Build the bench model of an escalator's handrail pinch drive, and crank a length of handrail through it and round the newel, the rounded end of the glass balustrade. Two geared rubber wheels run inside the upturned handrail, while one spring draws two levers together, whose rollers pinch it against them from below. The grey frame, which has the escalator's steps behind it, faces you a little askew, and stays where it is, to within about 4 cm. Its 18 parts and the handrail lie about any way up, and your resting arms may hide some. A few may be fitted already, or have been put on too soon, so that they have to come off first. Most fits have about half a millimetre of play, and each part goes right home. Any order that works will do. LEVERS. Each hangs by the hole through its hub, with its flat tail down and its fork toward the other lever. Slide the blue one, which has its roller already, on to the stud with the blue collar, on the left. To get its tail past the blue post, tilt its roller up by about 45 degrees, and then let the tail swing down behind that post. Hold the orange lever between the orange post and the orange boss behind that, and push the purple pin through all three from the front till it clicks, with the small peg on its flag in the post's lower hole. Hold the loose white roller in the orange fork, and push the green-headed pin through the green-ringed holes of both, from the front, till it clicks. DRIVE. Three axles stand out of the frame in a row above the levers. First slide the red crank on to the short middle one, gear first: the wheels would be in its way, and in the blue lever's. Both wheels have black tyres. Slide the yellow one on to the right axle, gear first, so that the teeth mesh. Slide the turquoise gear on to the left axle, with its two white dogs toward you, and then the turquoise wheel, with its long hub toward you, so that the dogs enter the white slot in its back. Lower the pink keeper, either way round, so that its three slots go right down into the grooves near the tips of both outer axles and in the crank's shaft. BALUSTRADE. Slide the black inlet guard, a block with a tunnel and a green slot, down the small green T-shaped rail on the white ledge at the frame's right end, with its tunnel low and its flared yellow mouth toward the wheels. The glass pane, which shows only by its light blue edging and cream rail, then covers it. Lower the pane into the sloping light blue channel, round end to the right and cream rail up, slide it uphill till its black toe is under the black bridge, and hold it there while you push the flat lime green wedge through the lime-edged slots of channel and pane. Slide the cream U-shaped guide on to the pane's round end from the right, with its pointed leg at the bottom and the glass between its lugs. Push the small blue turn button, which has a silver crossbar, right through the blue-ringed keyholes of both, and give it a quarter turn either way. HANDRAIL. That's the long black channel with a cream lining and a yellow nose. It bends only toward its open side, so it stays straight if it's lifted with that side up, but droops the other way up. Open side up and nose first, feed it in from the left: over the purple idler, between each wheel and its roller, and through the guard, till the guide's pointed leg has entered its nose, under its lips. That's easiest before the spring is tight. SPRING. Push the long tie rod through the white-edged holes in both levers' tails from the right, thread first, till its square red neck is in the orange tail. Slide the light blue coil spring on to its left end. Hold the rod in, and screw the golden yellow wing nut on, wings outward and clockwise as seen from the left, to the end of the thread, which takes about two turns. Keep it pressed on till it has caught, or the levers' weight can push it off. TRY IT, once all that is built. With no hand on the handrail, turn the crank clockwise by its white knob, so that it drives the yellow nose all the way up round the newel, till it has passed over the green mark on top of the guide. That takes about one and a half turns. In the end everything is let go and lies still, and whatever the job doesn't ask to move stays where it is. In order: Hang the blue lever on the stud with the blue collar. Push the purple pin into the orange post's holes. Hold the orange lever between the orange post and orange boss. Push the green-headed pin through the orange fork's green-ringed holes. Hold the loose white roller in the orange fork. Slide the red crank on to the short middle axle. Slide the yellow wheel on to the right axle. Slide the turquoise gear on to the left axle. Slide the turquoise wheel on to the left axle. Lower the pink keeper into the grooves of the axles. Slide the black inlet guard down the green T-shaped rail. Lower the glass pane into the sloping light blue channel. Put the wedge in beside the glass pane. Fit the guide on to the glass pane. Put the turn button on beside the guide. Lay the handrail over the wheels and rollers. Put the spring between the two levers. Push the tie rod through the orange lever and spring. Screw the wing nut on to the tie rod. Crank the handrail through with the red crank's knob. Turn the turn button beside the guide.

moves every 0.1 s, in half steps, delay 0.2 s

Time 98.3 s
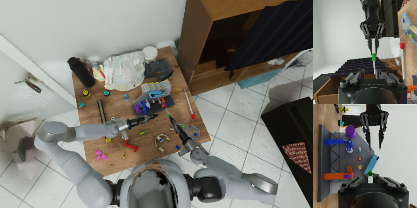C569 R516769330443494582503400495012e628734224 L497765330595500532497600509028e373693282

R556522504488484485490 L436510519494484483500e470540463
R560520504487488489490 L438508517495486487500e470534459
R566518503485490492490 L432502519497486488500
R574520504485490492490 L428504518495486487500
